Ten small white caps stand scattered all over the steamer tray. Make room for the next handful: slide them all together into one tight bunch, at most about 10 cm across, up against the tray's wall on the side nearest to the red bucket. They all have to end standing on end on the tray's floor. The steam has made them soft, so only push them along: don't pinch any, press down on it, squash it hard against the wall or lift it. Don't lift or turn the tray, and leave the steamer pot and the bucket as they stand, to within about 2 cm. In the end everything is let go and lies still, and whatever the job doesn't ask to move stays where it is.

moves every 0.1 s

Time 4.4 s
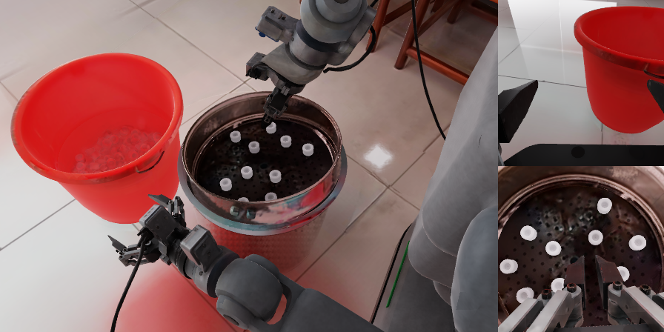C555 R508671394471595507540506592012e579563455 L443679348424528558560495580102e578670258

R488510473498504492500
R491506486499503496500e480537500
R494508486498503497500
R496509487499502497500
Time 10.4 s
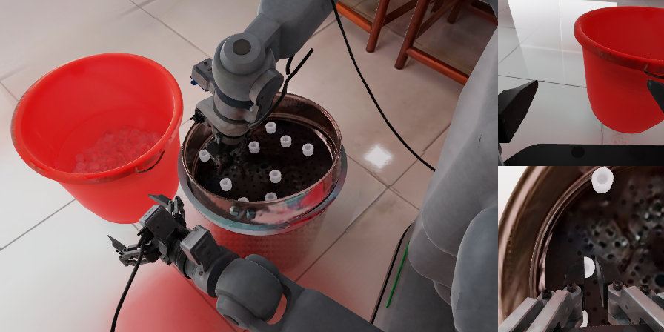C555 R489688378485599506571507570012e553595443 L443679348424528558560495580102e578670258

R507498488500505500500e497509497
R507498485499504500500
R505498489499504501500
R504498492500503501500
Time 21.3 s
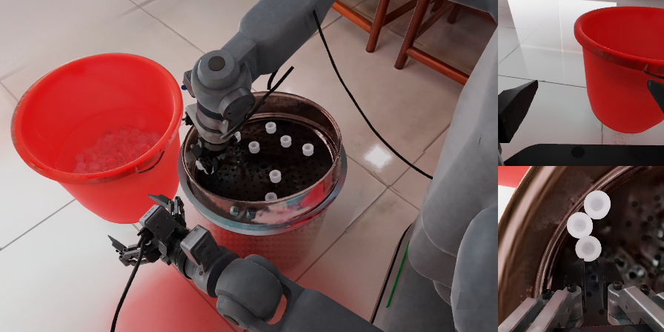C555 R482697384488599510584505553013e551602439 L443679348424528558560495580102e578670258

R501496495500500500506
R501482494500500500505
R500470494
R511474495499492502500
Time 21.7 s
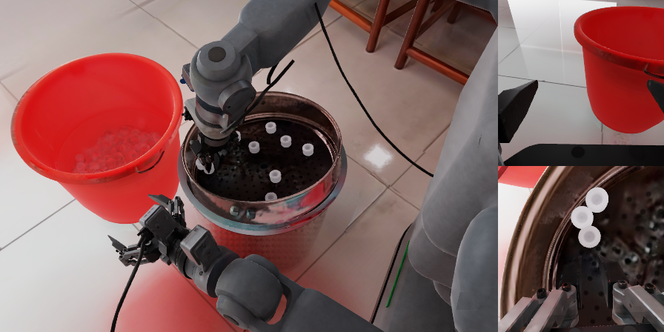C555 R483690381488599510583505555018e551599440 L443679348424528558560495580102e578670258

R527487494498485503500
R523496496498489502500
R524496494499488501494
R530494495500483501494
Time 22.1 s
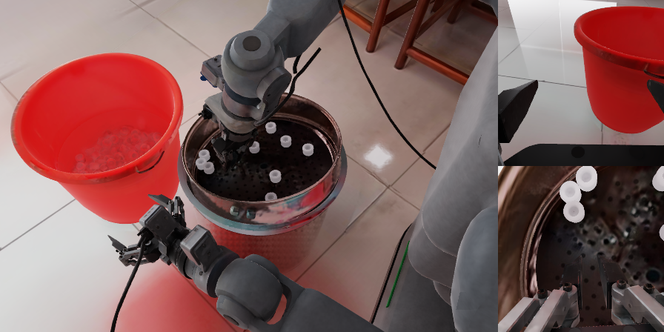C555 R493688380484599505572508569015e558597446 L443679348424528558560495580102e578670258

R524496497500488500495
R524495495501488500500
R529494495502484501500
R523496496501488501500e509485507
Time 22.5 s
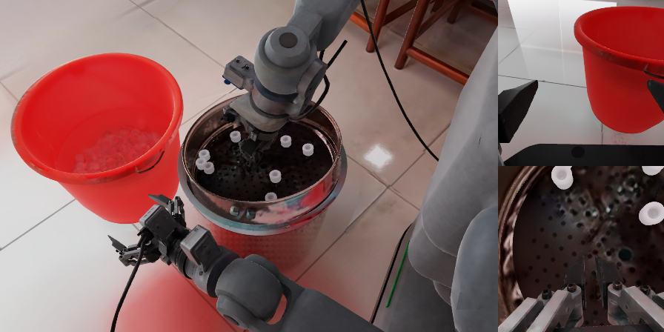C555 R504686379483598503557508582012e563594450 L443679348424528558560495580102e578670258

R521496496500489500500e508484506
R522495498501488500500
R524496497502488500500
R514497497501493500500
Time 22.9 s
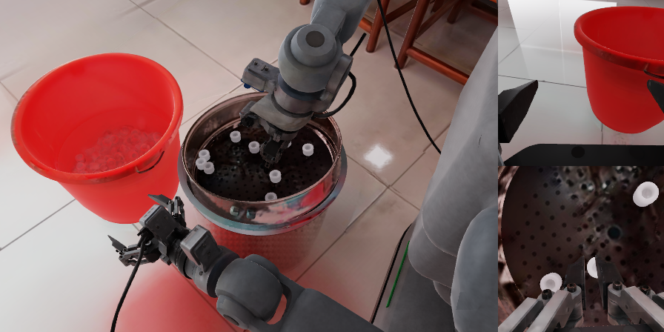C555 R512685378482598502544506589012e566590452 L443679348424528558560495580102e578670258

R511497498500494501500
R511497499501494501500
R513498498501494500500e503489502
R509498499501494500500e502489501
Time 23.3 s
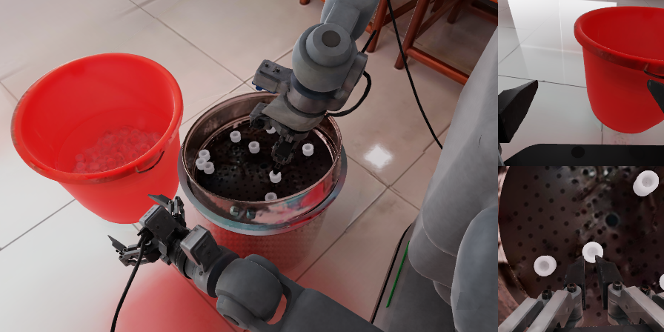C555 R516684377482598501537506593012e568588453 L443679348424528558560495580102e578670258

R508498500500495500500
R507498499500496501500
R507498499501496501500
R508498499501496500500
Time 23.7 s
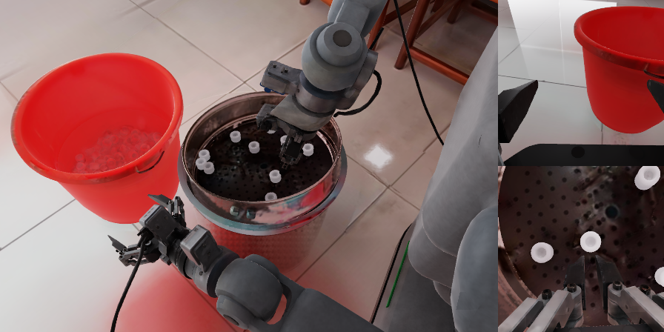C555 R519684376481598500532506595012e569587454 L443679348424528558560495580102e578670258

R505499500
R502499501
hold
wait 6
R499515500
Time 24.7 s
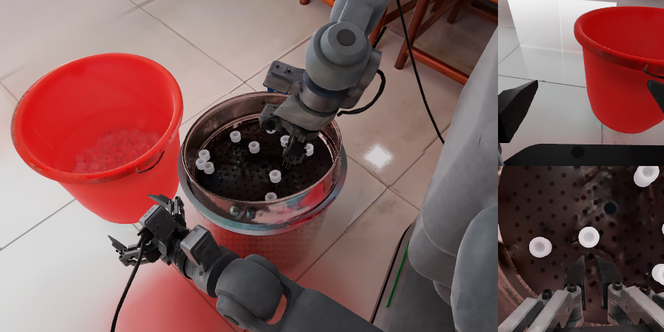C555 R519684377480598501530505595012e569587454 L443679348424528558560495580102e578670258

R499529500
R499524500
R495510501
R489503503e496493498
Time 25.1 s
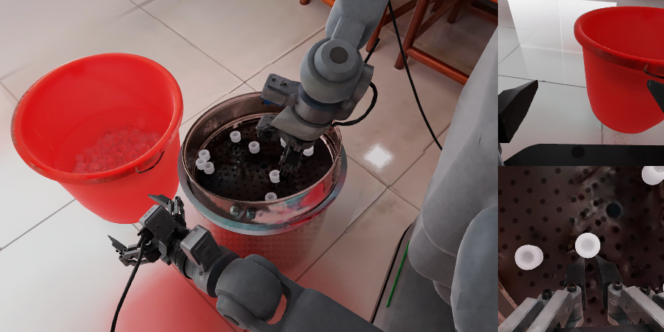C555 R518691377481598501530505595012e568590453 L443679348424528558560495580102e578670258

R489502503e497492498
R488502506
R487503505
R487503505
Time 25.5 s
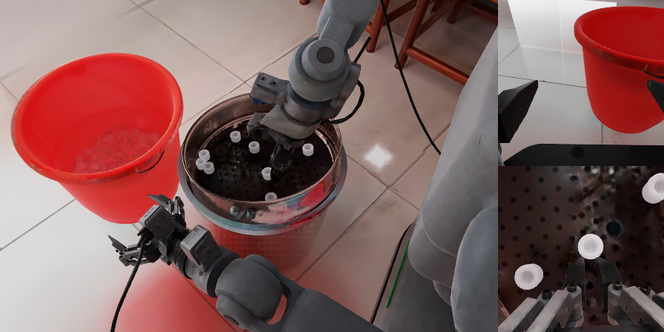C555 R513692379481598501530505595012e567588453 L443679348424528558560495580102e578670258

R487502505
R487502505
R486502505
R485502504
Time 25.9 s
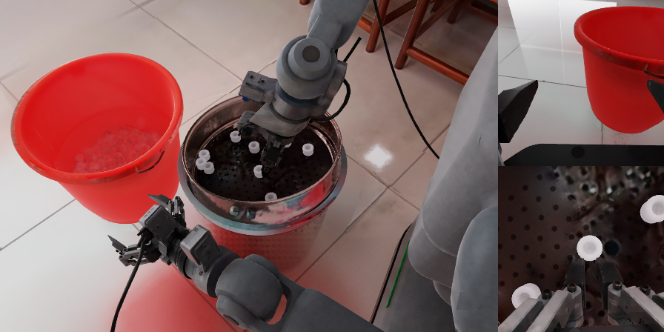C555 R510693381481598501530505595012e566588452 L443679348424528558560495580102e578670258

R485501504
R486502504
R486502505
R486502505
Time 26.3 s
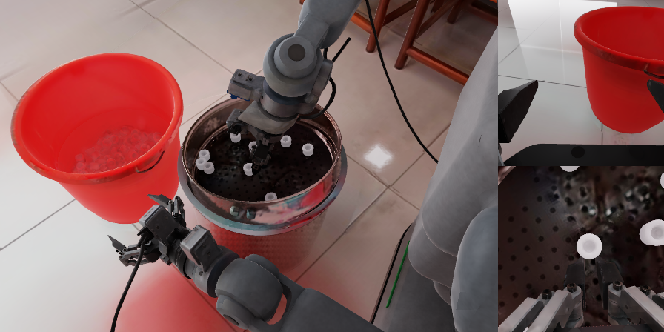C555 R504694383481598501530505595012e565588452 L443679348424528558560495580102e578670258

R486502504
R486502504
R486502504
R487503504
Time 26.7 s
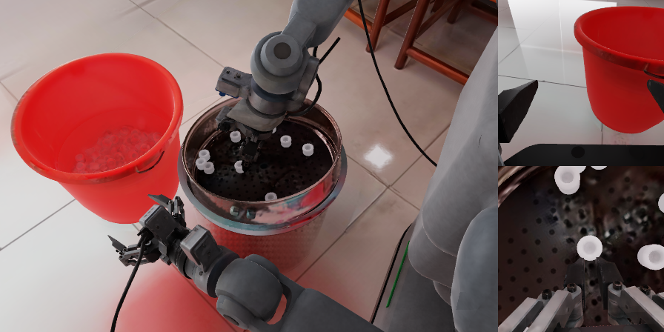C555 R499694385481598501530505595012e564588451 L443679348424528558560495580102e578670258

R487503503
R487503504
R486502504
R487502504
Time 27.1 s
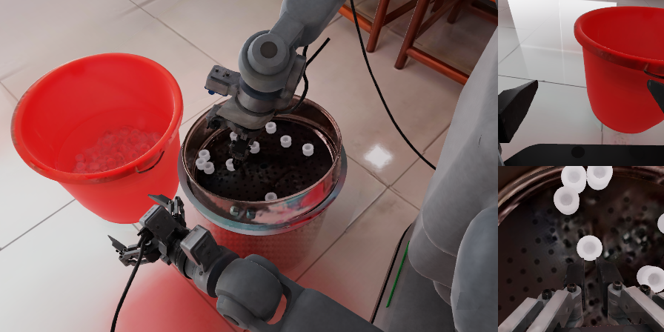C555 R494695387481598501530505595012e562589450 L443679348424528558560495580102e578670258

R487503504
R487503504
R486503504
R486502504
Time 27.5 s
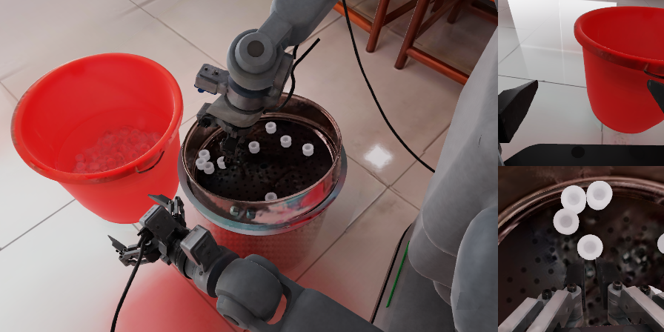C555 R489696389481598501530505595012e560589449 L443679348424528558560495580102e578670258

R486502504
R486503504
R486503504
R489502504
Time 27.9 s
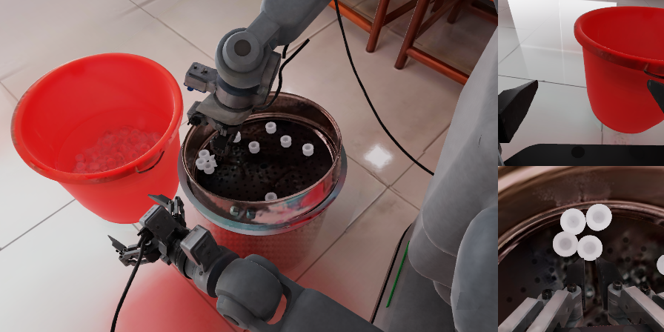C555 R484697391481598501530505595012e559589448 L443679348424528558560495580102e578670258

R491501503
R499500499499500500506
R504498497499499500506
R506485497499499500505
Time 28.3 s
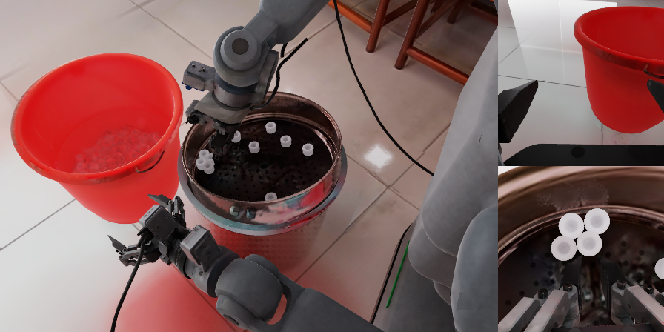C555 R485696392482598500530505595017e560589448 L443679348424528558560495580102e578670258

R504471498
R513476504499493502500
R526489509498486503500
R527499509498489501500
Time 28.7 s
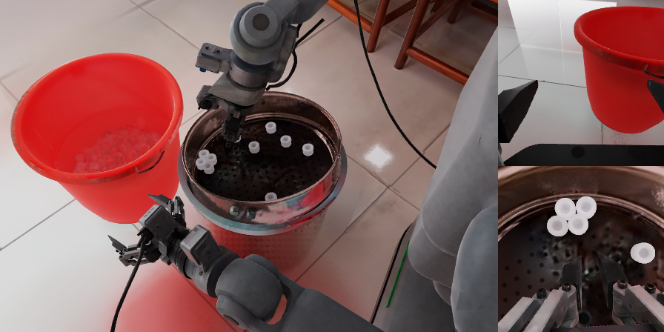C555 R491689395479598497519507598018e568585454 L443679348424528558560495580102e578670258

R526499506498489500494
R525497506498487501494e527486512
R525498509498489501495e526483510
R515498505499494500500
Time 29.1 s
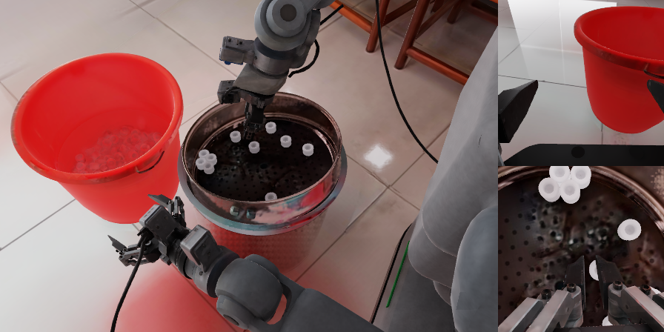C555 R499688398479597491503509600013e578580458 L443679348424528558560495580102e578670258

R512499504499495500500
R512499503499494501500
R513500504499495501500e509481501
R511499501499495500500e503475498
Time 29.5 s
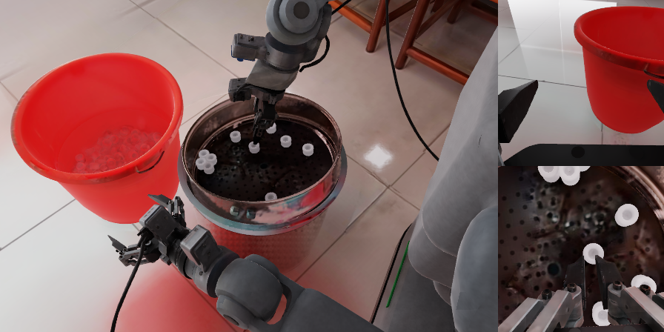C555 R504688399479597488495511599012e583577459 L443679348424528558560495580102e578670258

R508498504500496500500
R507499503500497500500
R507500502499497500500e502484498
R507499501499496500500e500478496
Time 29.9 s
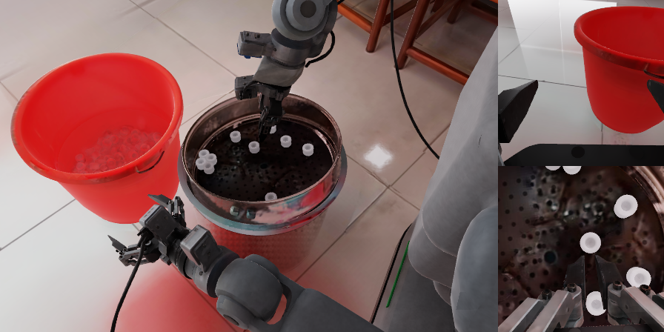C555 R507688401479597486490512599012e585572459 L443679348424528558560495580102e578670258

R505499504500497501500
R503500502
Re498494498
Re496493497
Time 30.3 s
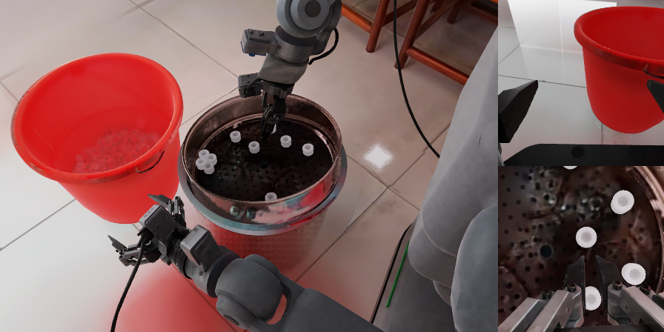C555 R508688402479597486488512599012e585568459 L443679348424528558560495580102e578670258

hold
hold
R499500498
R499500498
hold
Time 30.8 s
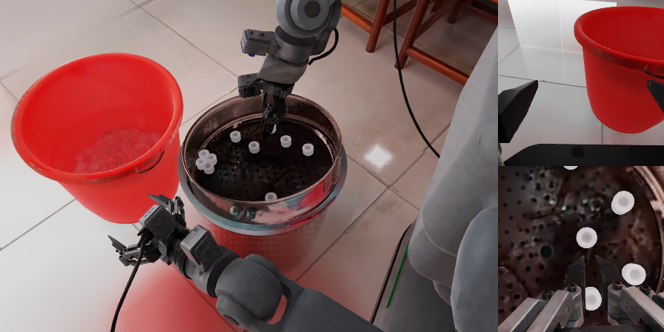C555 R508688402479597486488512599012e584568458 L443679348424528558560495580102e578670258

hold
hold
R499514497
R499528495
R498522497e477496491
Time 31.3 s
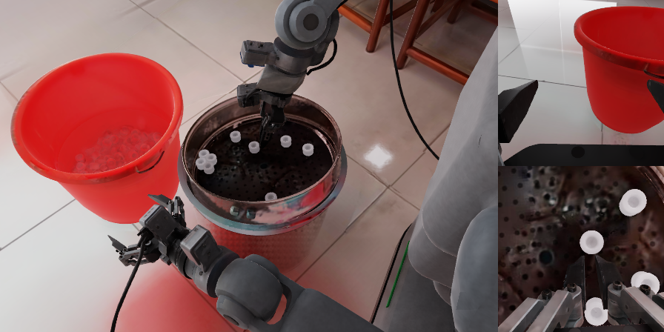C555 R507693400478597485487512598012e582570458 L443679348424528558560495580102e578670258

R495509501e480486489
R489501505
R489502505
R488502504e485490490
